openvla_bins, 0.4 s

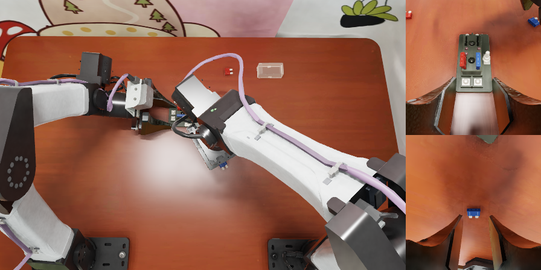R 43 51 653, -3 18 98, 87 -48 12, 35. L -77 -47 688, 97 8 23, -2 96 -26, 48. Camera 675, 0 -24 -97

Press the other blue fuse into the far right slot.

126 127 124 104 141 126 101 128 128 128 128 128 128 110
